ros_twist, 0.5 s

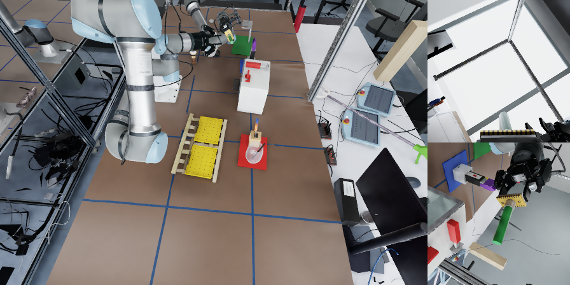R 376 -105 425, 77 60 -23, -8 45 89, 33. L 426 80 351, 17 -97 18, -50 7 86, 58. Camera 422 -1125 1014, -3 57 -82, 100 8 1

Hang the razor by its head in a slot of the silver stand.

right_twist: {linear: {x: 0.002, y: -0.001, z: 0.002}, angular: {x: 0.00, y: 0.00, z: -0.01}}
right_gripper: {position: 0.033}
left_twist: {linear: {x: 0.033, y: 0.264, z: -0.084}, angular: {x: 0.74, y: 0.35, z: 0.04}}
left_gripper: {position: 0.018}
